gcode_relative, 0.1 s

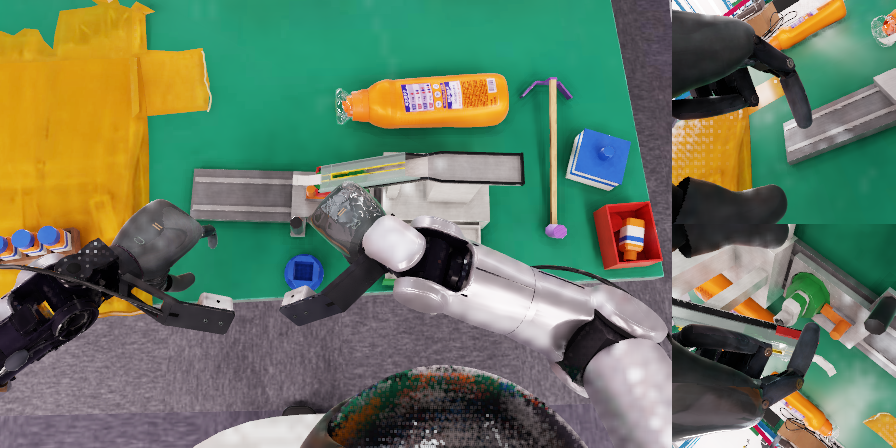R 334 8 129, 12 2 -99, 72 69 10, 56, tips 25 109 135, 35 138 156, 23 95 76, -2 102 77, -25 106 74. L 309 205 133, 0 -16 -99, -85 52 -9, 46, tips 48 -119 121, 49 -138 149, 20 -97 66, 0 -104 68, -17 -108 66. Camera 145 9 985, 24 0 -97, -1 -100 0

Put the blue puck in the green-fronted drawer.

T1 G91 G1 X-8.3 Y10.4 Z-19.6 A1.5 B-0.3 C-0.9 S67.6
T1 M100 (thumb) -0.1 -1.8 1.4
T1 M100 (index) 0.1 1.2 0.3
T2 G91 G1 X0.0 Y0.0 Z0.0 A0.0 B0.0 C0.0 S49.6
